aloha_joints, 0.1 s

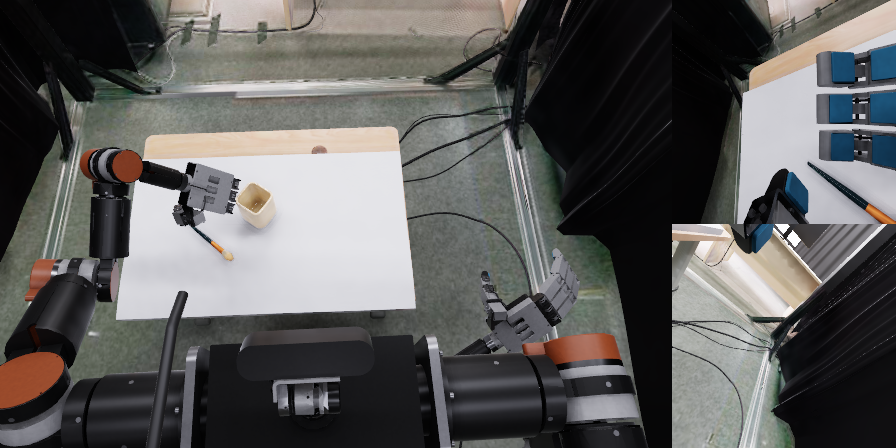R joints 86 -84 30 68 -98 -128 -31, 287 -478 139, 78 0 -63, -3 100 -3, 142, tips -102 -34 150, -164 -200 127, -135 -219 125, -105 -237 123. L joints -140 -81 -79 69 -50 -100 -86, 515 320 171, 40 71 -58, 54 -69 -48, 21, tips -99 70 133, -92 104 128, -64 115 124, -36 127 116. Camera -31 -31 1306, 38 -2 -92, -5 -100 0
[-2.439, -1.409, -1.381, 1.201, -0.878, -1.753, -1.505, 0.14, -0.099, 0.070, 0.133, -0.092, 0.104, 0.128, -0.064, 0.115, 0.124, -0.036, 0.127, 0.116, 1.507, -1.475, 0.516, 1.182, -1.711, -2.235, -0.547, 1.00, -0.102, -0.034, 0.150, -0.164, -0.200, 0.127, -0.135, -0.219, 0.125, -0.105, -0.237, 0.123]

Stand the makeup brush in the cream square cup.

[-2.393, -1.352, -1.536, 1.008, -1.031, -1.777, -1.413, 0.20, -0.099, 0.069, 0.134, -0.094, 0.108, 0.131, -0.066, 0.119, 0.127, -0.038, 0.131, 0.119, 1.507, -1.475, 0.516, 1.182, -1.711, -2.235, -0.547, 1.00, -0.102, -0.034, 0.150, -0.164, -0.200, 0.127, -0.135, -0.219, 0.125, -0.105, -0.237, 0.123]
